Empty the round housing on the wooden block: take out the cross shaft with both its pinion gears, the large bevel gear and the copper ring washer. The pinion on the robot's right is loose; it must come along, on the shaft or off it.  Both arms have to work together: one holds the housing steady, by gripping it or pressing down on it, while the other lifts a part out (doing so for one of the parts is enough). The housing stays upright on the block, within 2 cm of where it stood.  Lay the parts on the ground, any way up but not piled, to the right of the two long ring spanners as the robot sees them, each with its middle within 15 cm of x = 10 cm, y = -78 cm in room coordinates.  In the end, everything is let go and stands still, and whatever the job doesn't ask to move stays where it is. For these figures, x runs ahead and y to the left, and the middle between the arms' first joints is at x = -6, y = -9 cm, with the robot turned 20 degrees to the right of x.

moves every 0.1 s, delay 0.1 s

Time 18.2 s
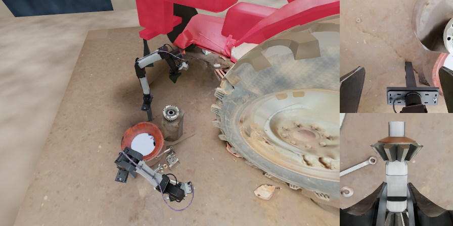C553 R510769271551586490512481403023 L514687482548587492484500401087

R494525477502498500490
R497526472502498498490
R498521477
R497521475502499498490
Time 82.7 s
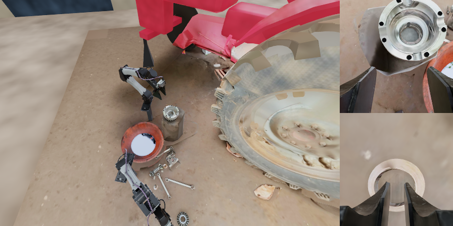C553 R488832242537583457425499433017 L488710452571553454446499416060

R500500500
R502497498
R502497498
R503487498
R503478498499500499500
R503461497496500497500
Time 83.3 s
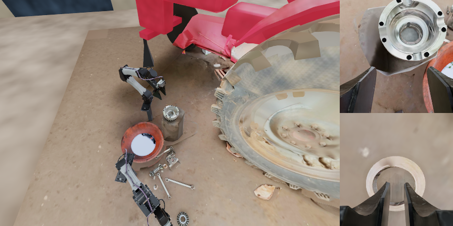C553 R487833243536583458425499433017 L488710452571553454446499416060

R505446495494500495500
R511429489489500490540
R516420484485500486540
R516420483483500484528
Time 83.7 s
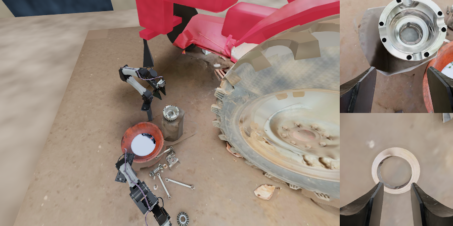C553 R487818243540579454425499433055 L488710452571553454446499416060

R516423483482500484505
R515432485483500485500
R513438486484500485500
R511455489488500489500
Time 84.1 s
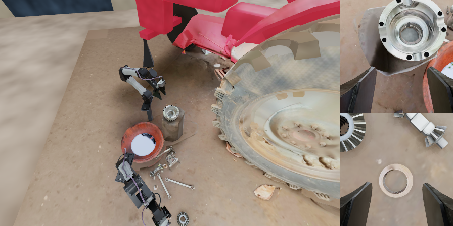C553 R490801240548568445425499434060 L488710452571553454446499416060

R509468491491500492500
R507478493494500495500
R505482495496500496500
R504483496496500497500
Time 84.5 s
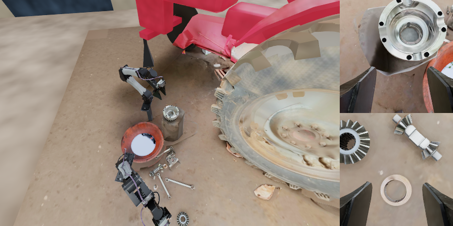C553 R491796239552562441425499434060 L488710452571553454446499416060

R504483496496500497500
R504485496496500497500
R503489497497500498500
R502495499
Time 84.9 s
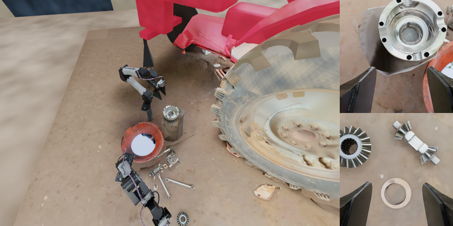C553 R492792238553559439425499434060 L488710452571553454446499416060

hold
hold
hold
hold
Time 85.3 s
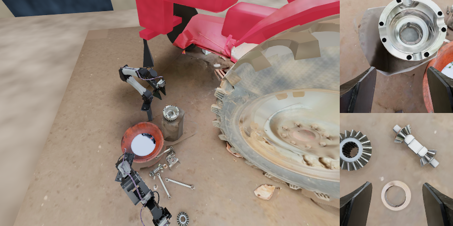C553 R492791237554558439425499434060 L488710452571553454446499416060

hold
hold
hold
hold
